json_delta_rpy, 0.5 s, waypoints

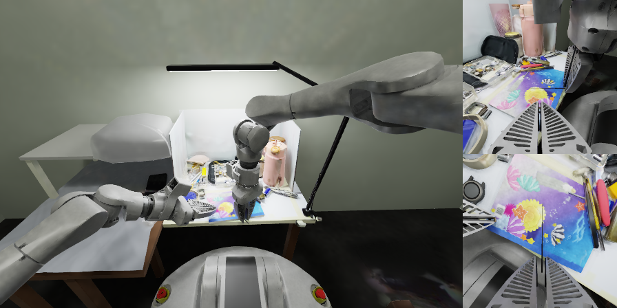R 341 -19 23, 2 1 -100, 58 -82 0, 15. L 357 96 49, 48 -67 -57, -81 -58 0, 3. Base. Camera -127 24 567, 86 1 -51, 0 -100 -1

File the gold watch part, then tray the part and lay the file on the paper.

{"right": {"position": {"x": -1.4, "y": -0.9, "z": 4.0}, "rotation": {"roll": 9.8, "pitch": -14.5, "yaw": -0.4}}, "left": {"grip": 0.00}, "base": {"forward": 0.0, "left": 0.1, "turn_left": 0.0}}
